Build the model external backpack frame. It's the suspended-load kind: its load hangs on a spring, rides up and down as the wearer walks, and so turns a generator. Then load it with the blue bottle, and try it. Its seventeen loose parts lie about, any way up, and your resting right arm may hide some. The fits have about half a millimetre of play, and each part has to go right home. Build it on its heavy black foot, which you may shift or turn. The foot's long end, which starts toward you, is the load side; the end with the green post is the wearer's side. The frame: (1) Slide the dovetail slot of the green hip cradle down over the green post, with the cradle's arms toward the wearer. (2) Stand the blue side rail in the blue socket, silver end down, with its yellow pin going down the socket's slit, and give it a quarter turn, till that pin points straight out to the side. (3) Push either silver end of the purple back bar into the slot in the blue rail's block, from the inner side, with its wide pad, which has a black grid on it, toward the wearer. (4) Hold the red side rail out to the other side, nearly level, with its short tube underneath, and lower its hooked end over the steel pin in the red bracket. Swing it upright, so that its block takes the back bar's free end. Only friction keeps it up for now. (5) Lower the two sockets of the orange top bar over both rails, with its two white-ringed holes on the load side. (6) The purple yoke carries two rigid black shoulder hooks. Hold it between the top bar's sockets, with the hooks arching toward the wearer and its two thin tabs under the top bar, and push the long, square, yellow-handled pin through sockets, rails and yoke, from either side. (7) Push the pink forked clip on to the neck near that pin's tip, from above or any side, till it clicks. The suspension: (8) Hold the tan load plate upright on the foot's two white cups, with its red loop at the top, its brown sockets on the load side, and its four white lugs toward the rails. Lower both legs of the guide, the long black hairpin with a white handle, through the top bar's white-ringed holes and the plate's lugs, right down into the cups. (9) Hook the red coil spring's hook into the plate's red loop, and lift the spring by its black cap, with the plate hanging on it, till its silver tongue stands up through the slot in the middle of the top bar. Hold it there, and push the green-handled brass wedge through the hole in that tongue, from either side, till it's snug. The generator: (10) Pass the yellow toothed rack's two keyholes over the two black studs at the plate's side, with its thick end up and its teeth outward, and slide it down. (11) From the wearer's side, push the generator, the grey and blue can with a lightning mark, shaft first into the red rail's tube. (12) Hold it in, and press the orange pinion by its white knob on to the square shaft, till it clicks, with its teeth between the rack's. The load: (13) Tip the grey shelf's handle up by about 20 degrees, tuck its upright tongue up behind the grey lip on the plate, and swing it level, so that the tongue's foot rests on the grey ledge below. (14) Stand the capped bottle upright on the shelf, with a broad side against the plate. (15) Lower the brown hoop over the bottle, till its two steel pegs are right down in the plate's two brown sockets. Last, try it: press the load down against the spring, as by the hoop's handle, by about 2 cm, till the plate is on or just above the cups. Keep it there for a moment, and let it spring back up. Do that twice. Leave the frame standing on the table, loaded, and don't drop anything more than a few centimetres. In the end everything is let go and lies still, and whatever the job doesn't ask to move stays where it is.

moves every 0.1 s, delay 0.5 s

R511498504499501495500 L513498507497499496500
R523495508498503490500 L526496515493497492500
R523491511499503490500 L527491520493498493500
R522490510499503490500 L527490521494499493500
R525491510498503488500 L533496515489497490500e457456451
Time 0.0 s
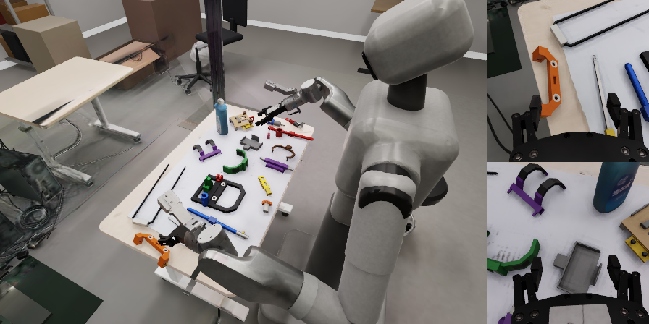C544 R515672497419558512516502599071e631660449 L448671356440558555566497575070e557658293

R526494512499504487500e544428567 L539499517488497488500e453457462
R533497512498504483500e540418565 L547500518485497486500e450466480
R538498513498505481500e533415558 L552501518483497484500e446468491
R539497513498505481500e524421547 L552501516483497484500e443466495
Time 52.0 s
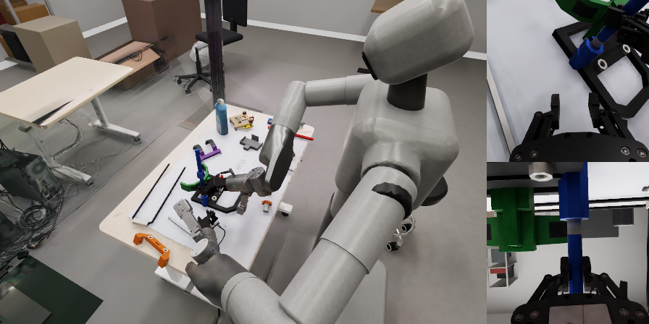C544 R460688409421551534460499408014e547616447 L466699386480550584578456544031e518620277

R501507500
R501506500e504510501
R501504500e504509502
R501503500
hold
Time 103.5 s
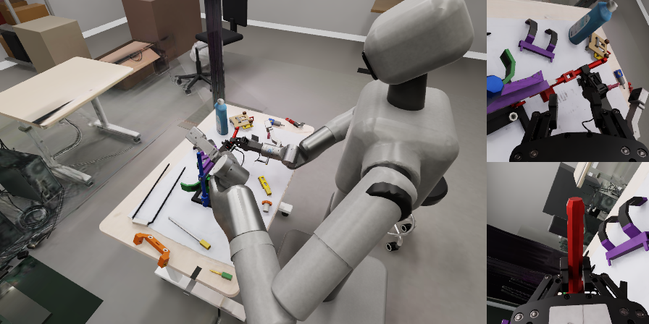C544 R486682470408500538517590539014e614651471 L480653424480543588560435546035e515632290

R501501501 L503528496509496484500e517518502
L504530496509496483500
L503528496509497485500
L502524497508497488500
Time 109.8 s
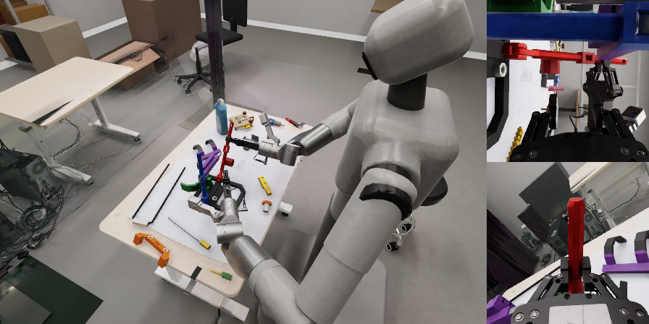C544 R482671461408500539532556576014e609649473 L484683421488512599497401511035e531648292

R498499493503500498490
R498499492504500498490
R498499492504500498490
R498499493504499498490
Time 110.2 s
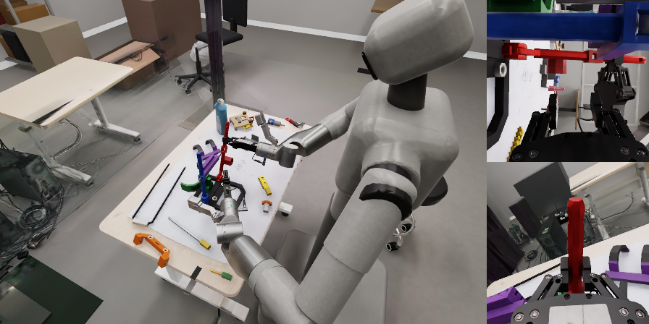C544 R480667455408499539535541584014e605650472 L484683421488512599497401511035e531648292

R498499493504499498490
R498499493504500498490
R499500495503500498490
R500501497
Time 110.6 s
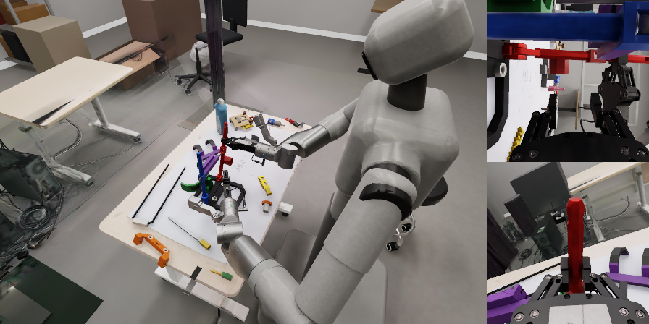C544 R479666453408500539537535586014e604651470 L484683421488512599497401511035e531648292

R501501498
R501502499
R501502499
R501502499
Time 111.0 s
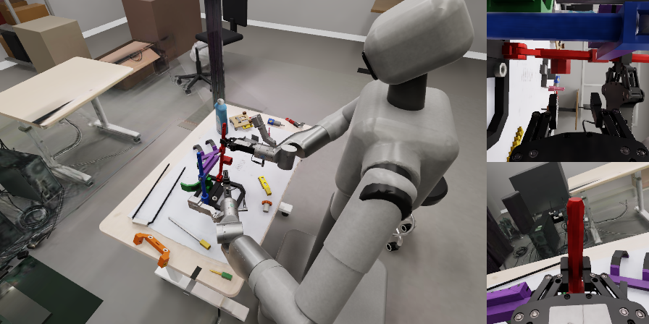C544 R478665451408499539537529588014e602651470 L484683421488512599497401511035e531648292

R501501499
R501501499
R501502499
R501502499
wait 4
R500500496502500499490
R499500493504500499490
R498499492505500499490
R497499492505500498490
R497500493504500498490
R497500493504500498490e499506492
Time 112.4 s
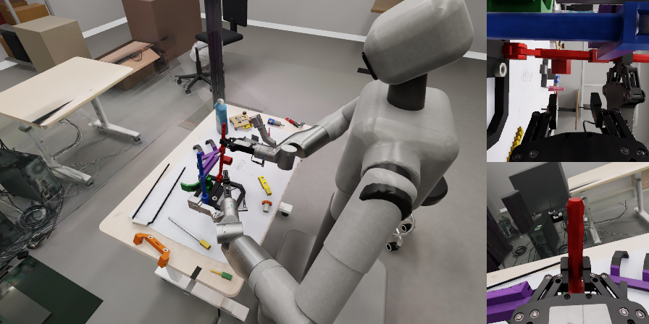C544 R478665450408499539537528589014e602651470 L484683421488512599497401511035e531648292

R498500495503500499490e501506492
R498501496502500499490
R497500494504500498490
R497500495503500498490
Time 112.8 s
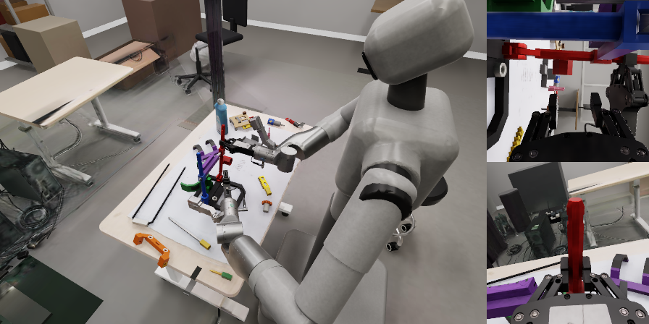C544 R477664447408498539538521590014e600651469 L484683421488512599497401511035e531648292

R498501498
Re502504495
Re502504495
hold
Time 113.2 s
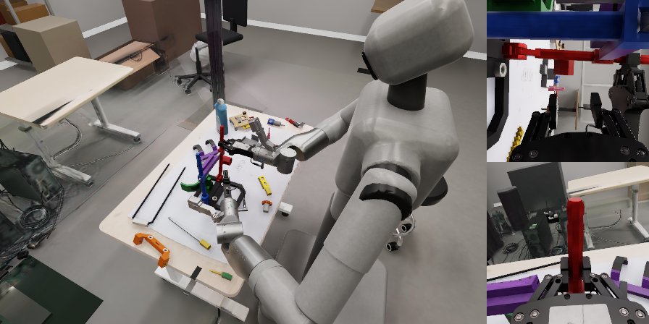C544 R477664445408498539538516591014e600653467 L484683421488512599497401511035e531648292

hold
hold
R498501496503500498490
R496500492506501497490
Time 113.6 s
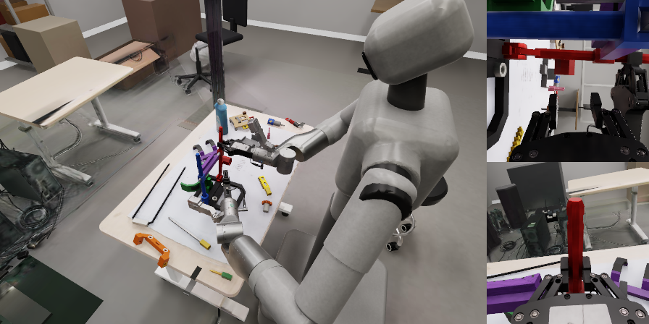C544 R476664444408498539538514592014e599653466 L484683421488512599497401511035e531648292

R497501494504501498490
R497501495503500498490
R497501495504500498490e501506491
R497501494504500498490e502507489
R498501496503501498490
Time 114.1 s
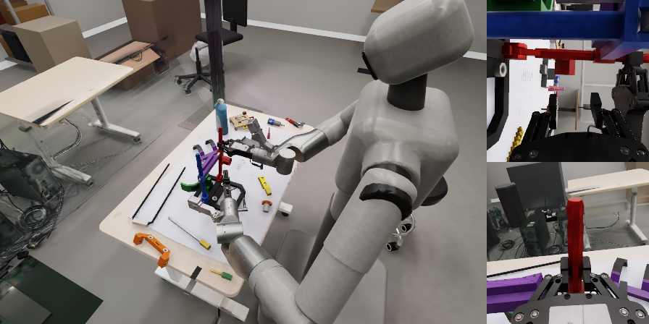C544 R476663443408498539538511592014e599654465 L484683421488512599497401511035e531648292

R497501495503500498490
R497501494504500498490
R498501496503500498490
R499501499e503504493
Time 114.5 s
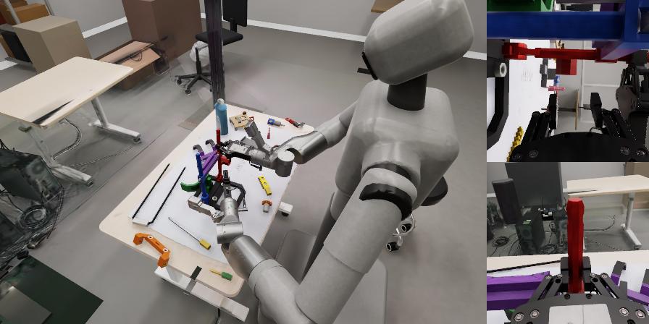C544 R475663441408498539539504592014e598655463 L484683421488512599497401511035e531648292

Re504504494
hold
hold
hold
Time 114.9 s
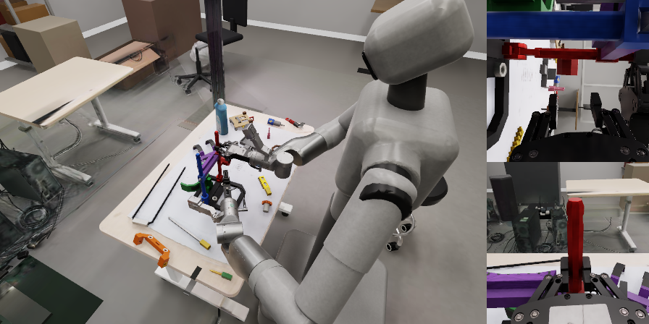C544 R474663439408498539539498592014e597656461 L484683421488512599497401511035e531648292

hold
hold
hold
hold
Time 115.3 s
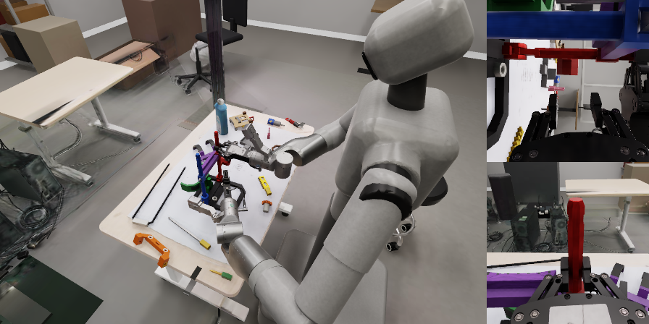C544 R473663439408499539539498592014e598657460 L484683421488512599497401511035e531648292

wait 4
R500501499500500500514
R500501499500500500512
R500501499500500500510
R499497502
R499496502
R499496502
R499497502
R499497502
R499497502
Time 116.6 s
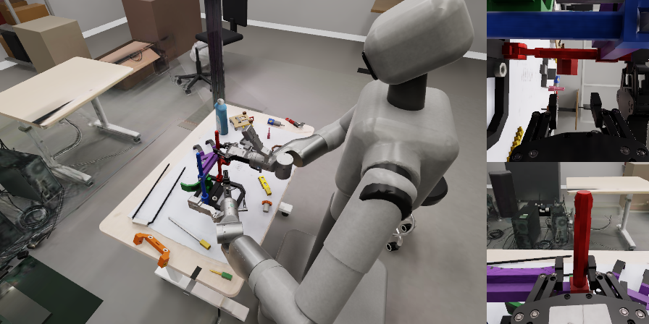C544 R474664438408500539539497592025e598657459 L484683421488512599497401511035e531648292

R499497501
R500497501
R500497501
R500498501
R500498501
R500498501
R500498501
R500498501
R500498501
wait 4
R510500496 L496501492496506503500
R520500492 L493503483492512507500
R526503488 L485502478490514510500
R526503488e526508492 L486501478490514509500
R516503492e521508489 L485501479490513509500
R506505497 L485501479490513510500
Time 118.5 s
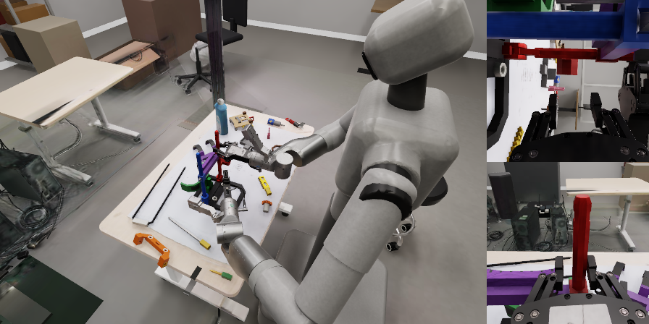C544 R474663438408499539539498592025e599657459 L485683420490513599497401512035e530647292

R501502498 L485501480490514510500
R500501497 L485501480490514509500
R500501498 L484500481491513509505
R500501498e507505491 L485500481491513509505
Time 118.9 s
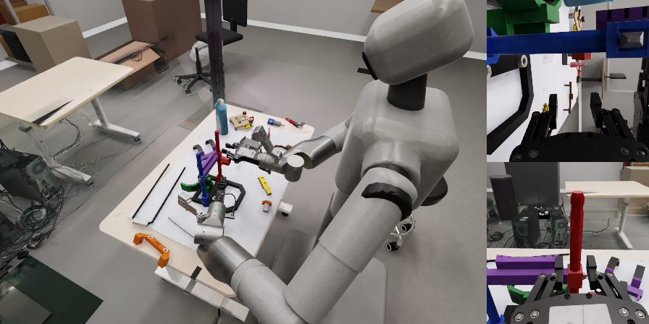C544 R483663435408498539539497592025e605658459 L482685412508526596513404525035e523641291

R500501498e508505490 L485501482490514509500
R501503498 L486501483490514509500
R500501498 L486500484491514509500
R500501498 L486500483491514509500e478470515
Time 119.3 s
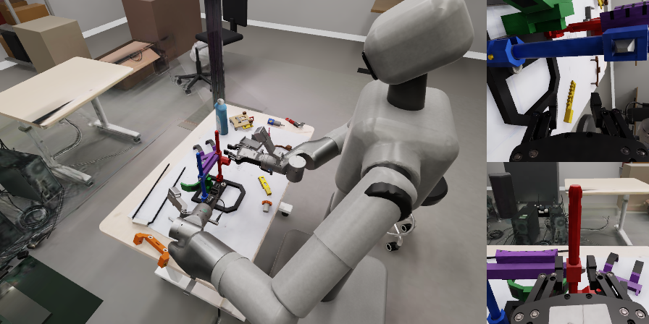C544 R484663435408499539539497592025e607659457 L477686403523541588531411534036e515635293

R500501498 L486501484490514509500e479469516
R500501498 L485502483489514510500
R500501498e505503493 L486501484490514509500
R500501498e505504492 L486501484490514509500
